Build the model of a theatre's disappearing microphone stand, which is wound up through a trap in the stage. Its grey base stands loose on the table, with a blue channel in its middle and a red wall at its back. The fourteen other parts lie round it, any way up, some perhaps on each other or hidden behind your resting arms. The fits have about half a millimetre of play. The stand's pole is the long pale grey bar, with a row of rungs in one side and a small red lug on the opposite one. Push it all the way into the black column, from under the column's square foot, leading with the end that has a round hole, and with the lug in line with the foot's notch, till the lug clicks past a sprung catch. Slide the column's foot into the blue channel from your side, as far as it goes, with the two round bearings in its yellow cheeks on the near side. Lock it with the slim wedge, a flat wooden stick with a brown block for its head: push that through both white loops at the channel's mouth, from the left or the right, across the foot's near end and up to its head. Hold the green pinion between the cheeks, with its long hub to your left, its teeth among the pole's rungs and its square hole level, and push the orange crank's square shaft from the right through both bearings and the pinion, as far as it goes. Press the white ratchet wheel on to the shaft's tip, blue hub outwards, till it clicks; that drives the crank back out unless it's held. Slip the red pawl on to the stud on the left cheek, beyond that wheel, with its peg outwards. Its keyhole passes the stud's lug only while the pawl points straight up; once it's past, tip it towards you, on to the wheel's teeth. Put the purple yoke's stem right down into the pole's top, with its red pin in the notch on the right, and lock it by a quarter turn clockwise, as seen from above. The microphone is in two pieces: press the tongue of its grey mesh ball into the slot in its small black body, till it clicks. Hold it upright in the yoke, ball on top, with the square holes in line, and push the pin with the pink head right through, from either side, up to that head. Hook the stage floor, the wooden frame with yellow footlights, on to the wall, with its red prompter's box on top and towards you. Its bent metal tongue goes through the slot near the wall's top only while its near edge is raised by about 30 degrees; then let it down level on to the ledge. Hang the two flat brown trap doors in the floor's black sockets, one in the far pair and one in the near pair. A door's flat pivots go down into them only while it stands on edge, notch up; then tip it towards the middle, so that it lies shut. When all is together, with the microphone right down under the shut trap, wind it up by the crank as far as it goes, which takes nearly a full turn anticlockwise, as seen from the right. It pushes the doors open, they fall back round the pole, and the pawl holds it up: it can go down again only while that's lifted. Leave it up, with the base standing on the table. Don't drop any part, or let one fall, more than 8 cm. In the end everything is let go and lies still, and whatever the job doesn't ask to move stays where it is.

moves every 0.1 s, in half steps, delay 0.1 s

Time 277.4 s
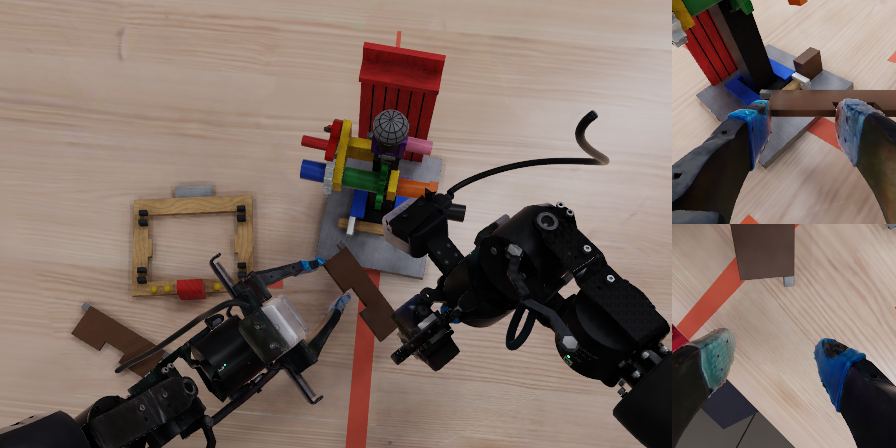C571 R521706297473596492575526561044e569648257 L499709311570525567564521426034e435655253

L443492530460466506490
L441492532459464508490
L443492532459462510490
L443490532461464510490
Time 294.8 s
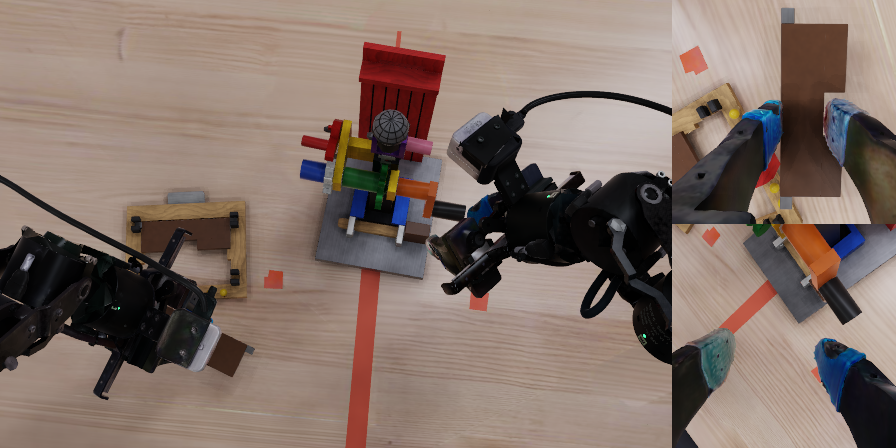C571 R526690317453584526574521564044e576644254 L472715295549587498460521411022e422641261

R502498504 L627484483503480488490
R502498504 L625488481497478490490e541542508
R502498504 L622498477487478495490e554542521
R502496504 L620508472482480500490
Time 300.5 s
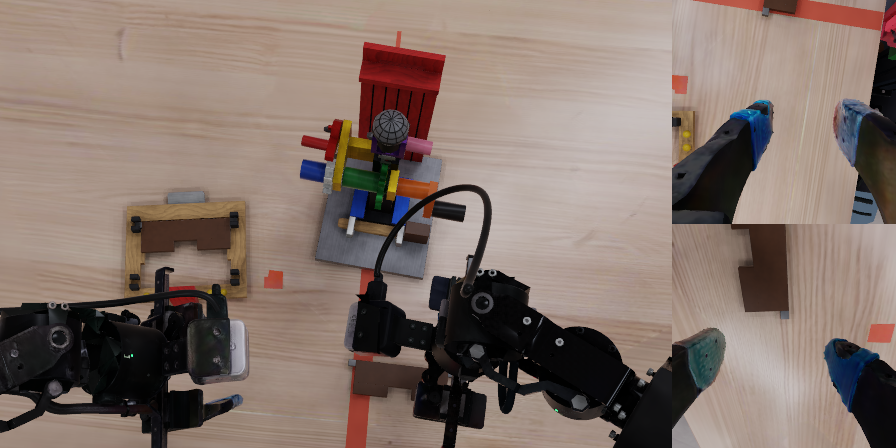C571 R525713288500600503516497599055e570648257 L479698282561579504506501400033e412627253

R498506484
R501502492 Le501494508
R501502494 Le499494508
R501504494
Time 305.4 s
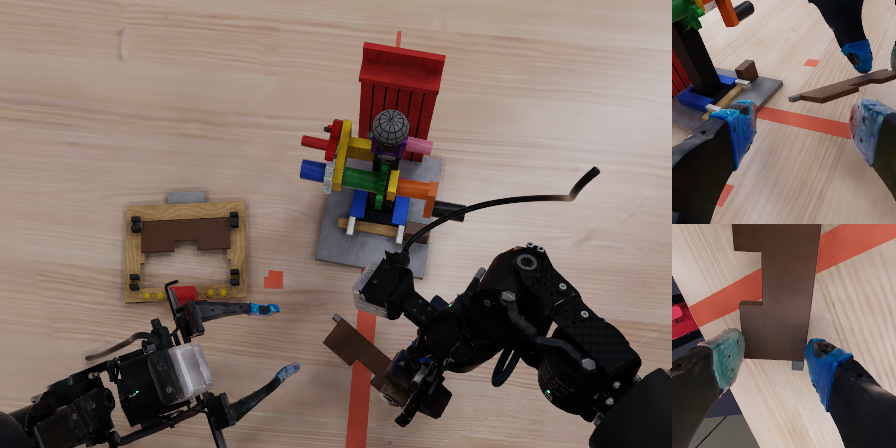C571 R513716286456588480555543572034e565653253 L491706295593503537536519409050e432654254

R475490509477544530490 L502508504
R477490508479542528490e501504488
R479492508481540526490
R487496507486530518490
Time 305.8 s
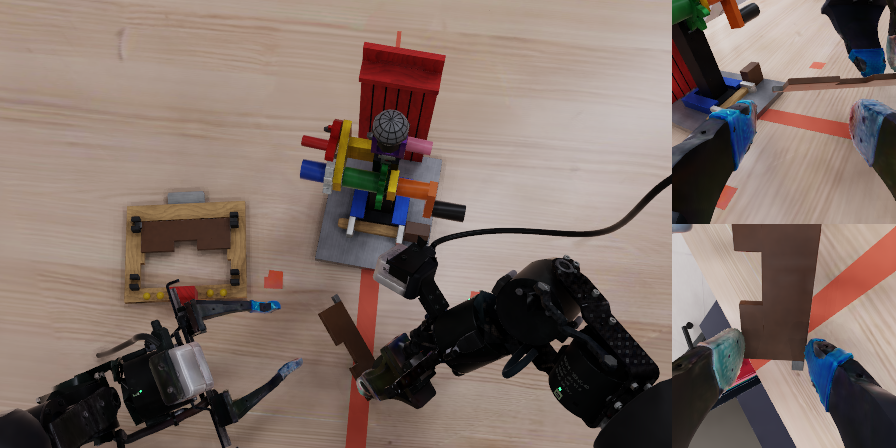C571 R507713287433573483559565547034e565654250 L491707295593503537536520409050e435655255

R495500507489522511490
R499498508494512505490
R501498508498506502490
R501498508e493504495
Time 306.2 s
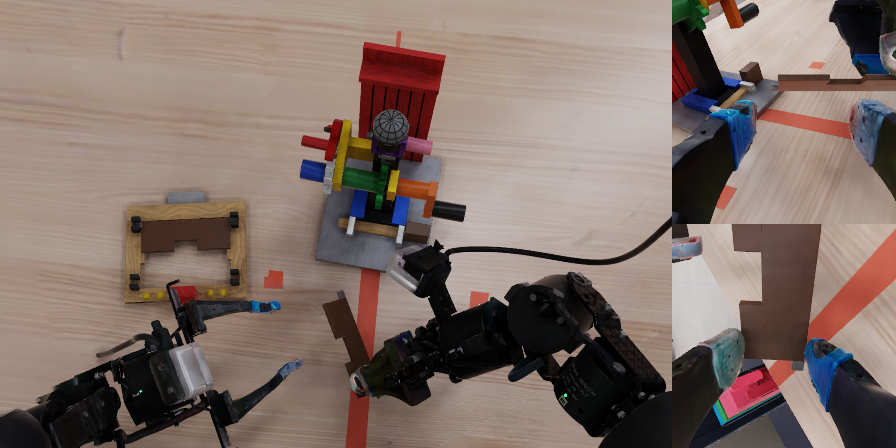C571 R506713287429569485560570539034e564654249 L491707295593503537536520409050e435655255

R501498508
R500500504
hold
hold
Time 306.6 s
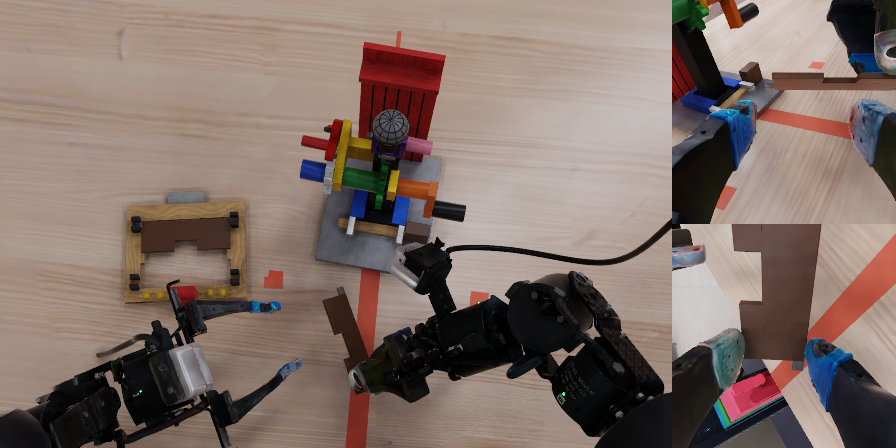C571 R506713288429568485560571538034e564655248 L491707295593503537536520409050e435655255

hold
hold
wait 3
L515502507498502500500
L525502511
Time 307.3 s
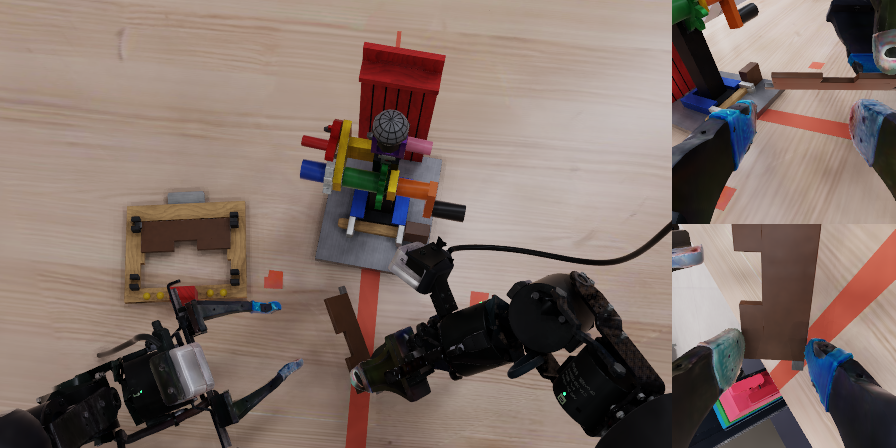C571 R507713288429569486560571538034e564655248 L492707295593503537536520409050e436655255

L529502513498504500500
L523502510
L513502507
L511502505
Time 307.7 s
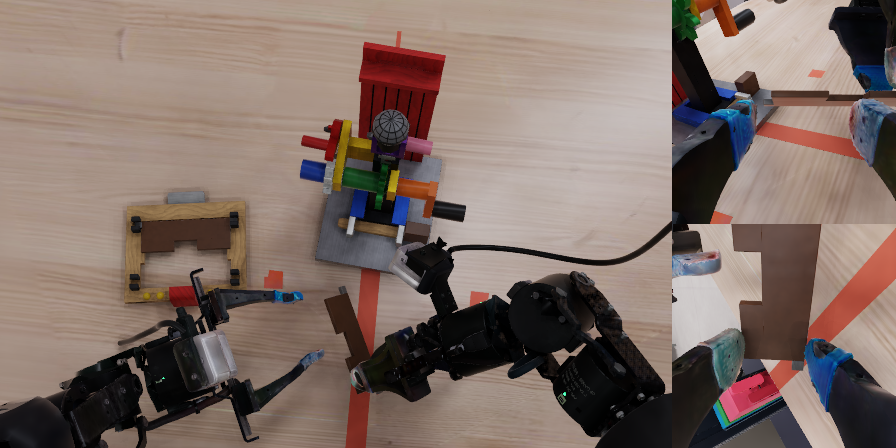C571 R507713288429569486560570538034e564655248 L497706298593503535534520408050e438656257

L510504503
L515504505
L515504505
L515502505
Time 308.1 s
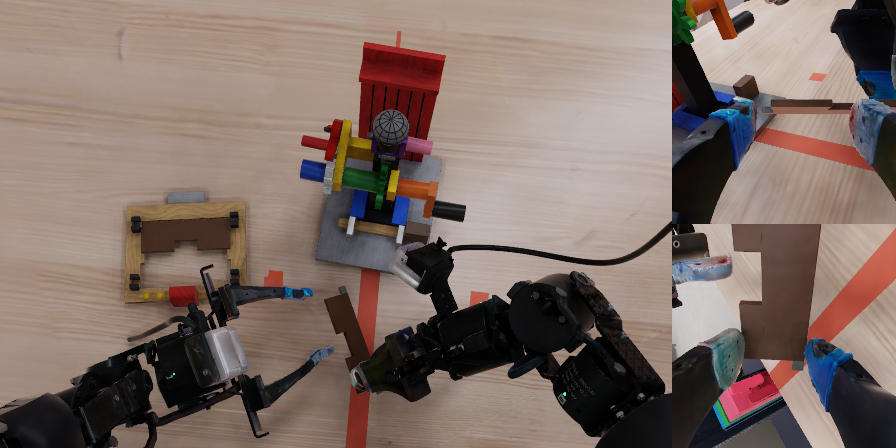C571 R507713288429569486560571538034e564655248 L499707299593503535534519408050e439657258

L508502503
L504502502498502500460
L500502500498500500460
L500502500498500500464
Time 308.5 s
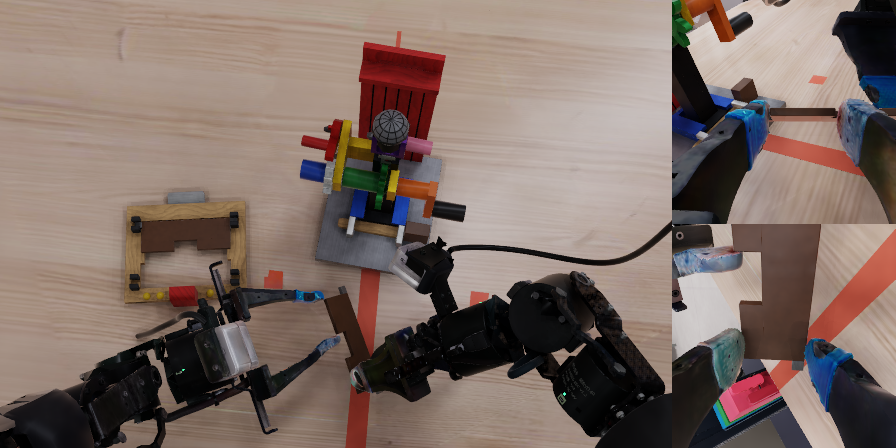C571 R507713288429568486560571538034e564655248 L501707299594503535534519408034e440657258

L500502498498500500466
L498502500498500500466
L500502498498500500466
L500502498
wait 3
R500500500500500500514
R500500500502500500511
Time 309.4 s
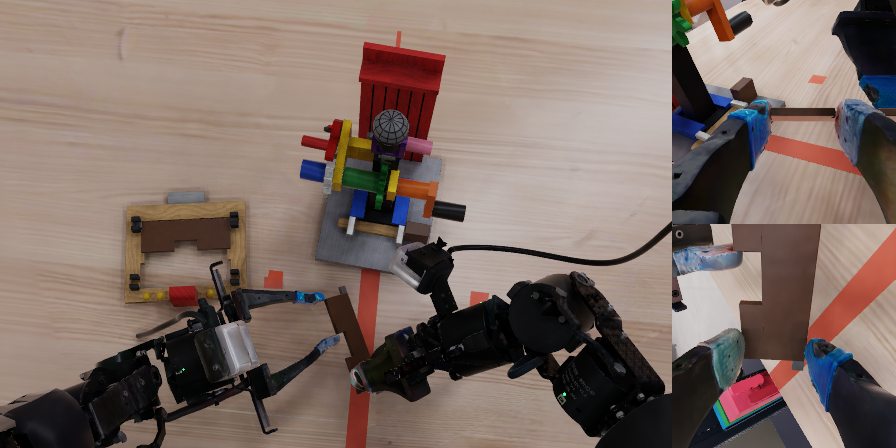C571 R507713288429568486560571537035e564655248 L501707299594504535534519408034e440657258

R500500500500500500509
hold
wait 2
R525476508
R549452511
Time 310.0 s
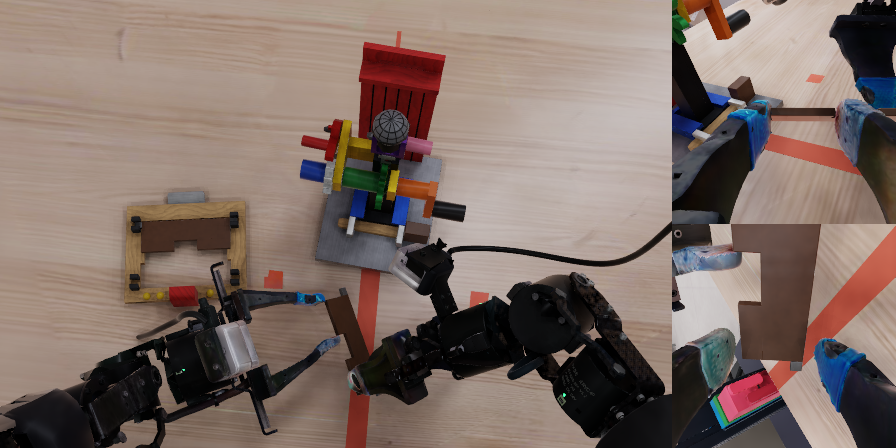C571 R507712287428568485559572537044e565654248 L501707299594504534533518407034e440657258

R543466512
R517488506
R498496502
hold
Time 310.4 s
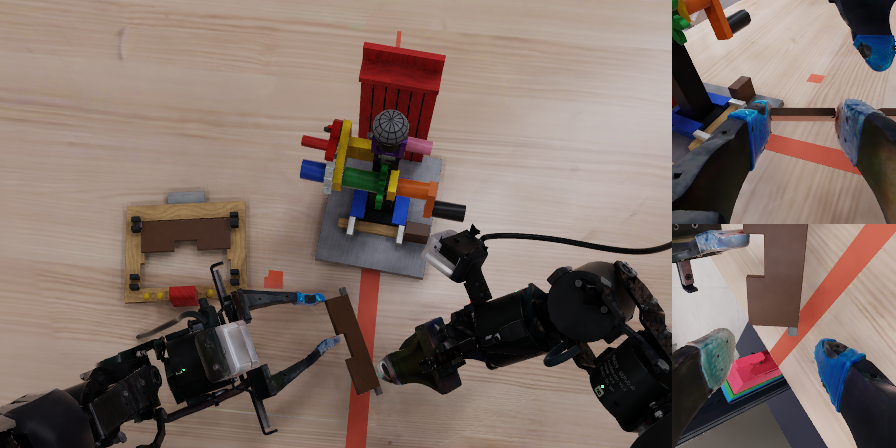C571 R513708289428569486560570537044e568653247 L501707299594504535533518407034e440657258

hold
L490500505496494502490
L483500508492486503490
L465498512484472506490
L453500513479462508490
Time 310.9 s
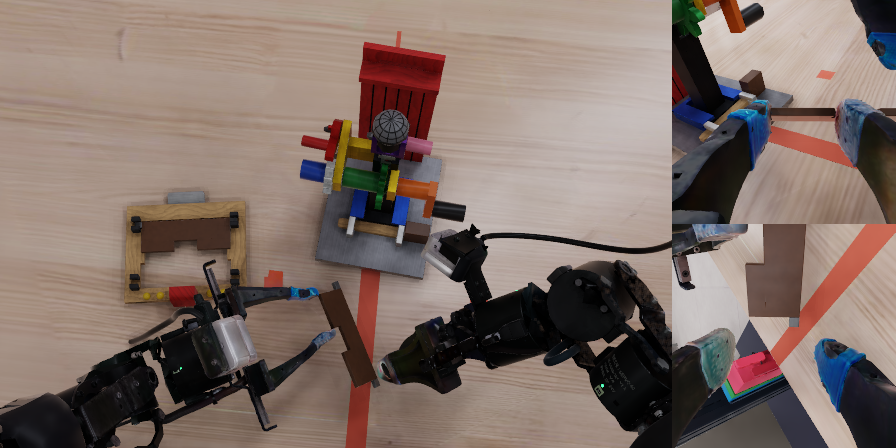C571 R513708289429569486560571537044e568653247 L499707301591507542540515410034e437656256

L443496512475458509490
L441496512473456509490
L439496514473454509490
L441496514473454509490
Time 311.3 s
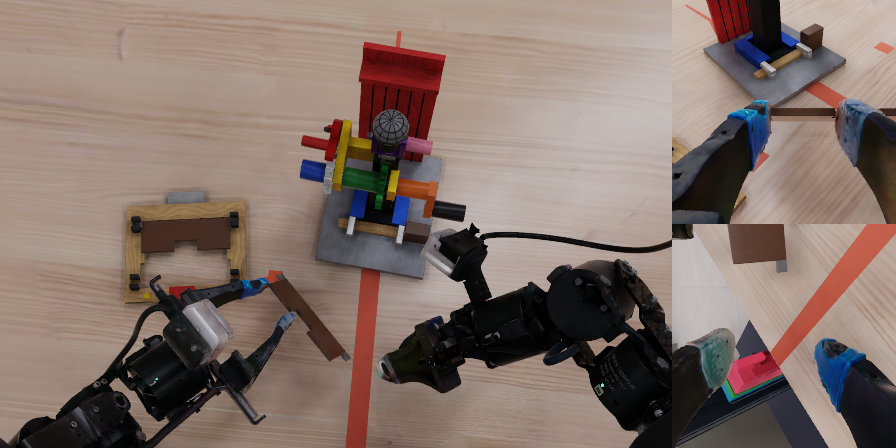C571 R513708289429569486560571537044e568652247 L485708305569526567569503428034e427651247

L441496514473454509490
L441496516473454509490
L441496516473454509490
L441494516473454509490e492490477
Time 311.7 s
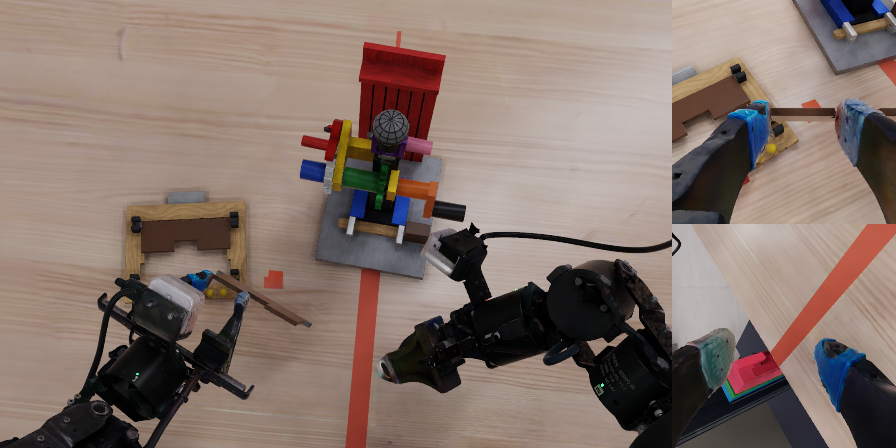C571 R513708289429569486560571537044e568652247 L473708309540546579590496456034e423647242

L441494516473454509490e498496480
L442494518475452509490
L447498517477456508490
L453502517479460506490
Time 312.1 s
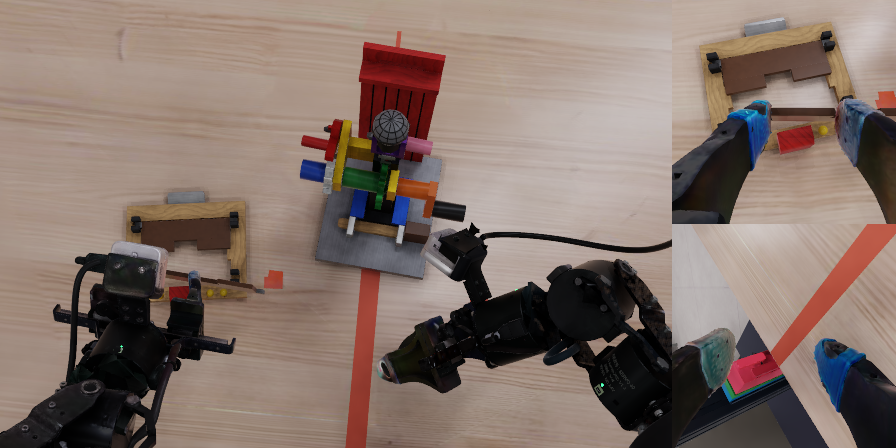C571 R513708289429569486560571537044e568652247 L459710312509564576599499489034e422646240

L470508517486472503490
L482514516492482503490
L490520505494490501490e521522492
L496518502e521520486
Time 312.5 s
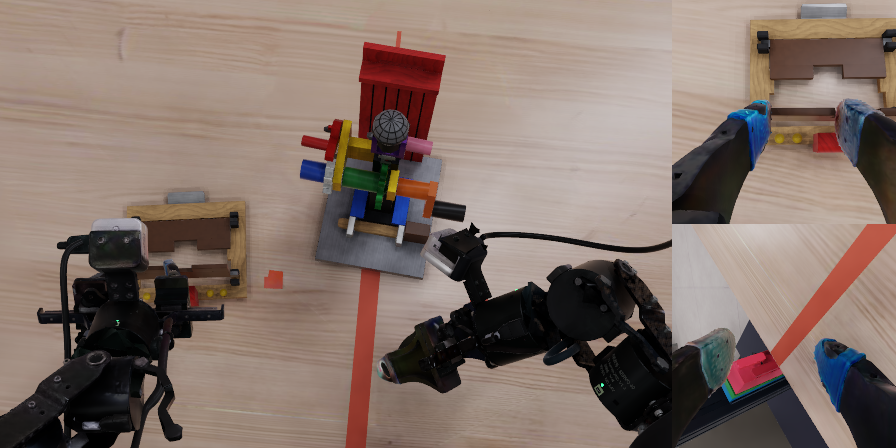C571 R513708289429569486560571537044e568652247 L455712315496570571600501504034e424648241

L500510500
L500506498
hold
hold
